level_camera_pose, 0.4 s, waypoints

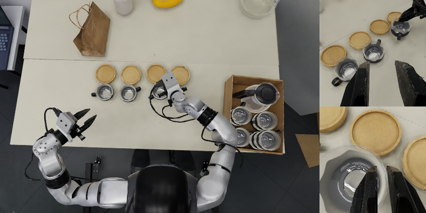R 16 825 241, -32 73 61, 88 0 47, 8. L -247 683 97, 60 43 67, 75 -1 -66, 26. Camera 896, -1 98 18, 100 1 0
R504706310468573561588500547008 L438671274560543567575499434026

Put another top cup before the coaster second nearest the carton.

R501707311466571562587499549001 L438671274560543567575499433027
